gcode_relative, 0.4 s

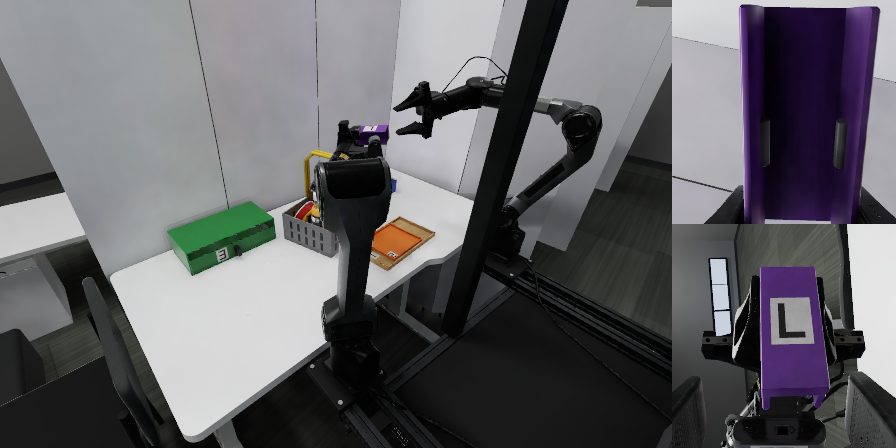R 245 -90 416, 39 89 -24, -6 -24 -97, 55. L 297 8 380, 50 -85 16, -7 -23 -97, 36. Camera -306 599 662, 64 -55 -54, -65 -76 0

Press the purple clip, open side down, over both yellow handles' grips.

T1 G91 G1 X0.0 Y0.0 Z0.0 A0.0 B0.0 C0.0 S56.3
T2 G91 G1 X-0.4 Y0.2 Z-2.3 A0.5 B0.2 C0.0 S0.0
